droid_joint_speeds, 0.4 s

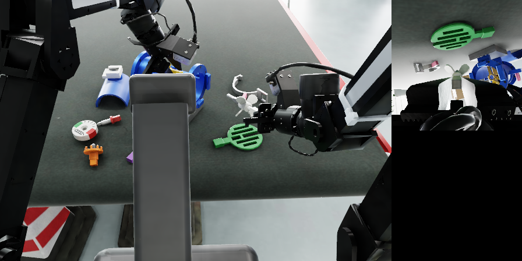R joints 2 89 21 38 -20 3, 360 -174 86, 79 38 -48, -31 92 22, 15. L joints -20 138 128 -60 18 100, 497 16 122, 19 -40 -90, 80 -46 38, 25. Camera -163 -18 507, 75 -2 -66, -3 -100 -1

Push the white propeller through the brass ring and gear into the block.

[-0.45, 0.40, 0.39, -0.24, -1.07, -0.43, 1.00, 0.00, 0.00, -0.05, 0.05, 0.00, 0.00, 1.00]
